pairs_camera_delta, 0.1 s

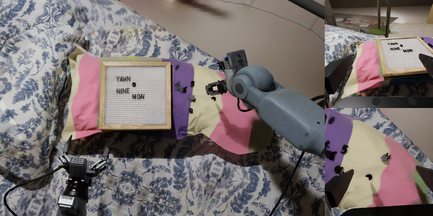R 194 -74 1371, -10 -5 99, 96 -26 9, 101. L -207 82 1243, 11 -84 52, 99 10 -5, 101. Camera 1365, 0 -32 -95

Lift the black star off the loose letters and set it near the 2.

R: position x=+0 y=-2 z=+0 rotation rx=+0.0 ry=+0.1 rz=-0.3 grip=-3
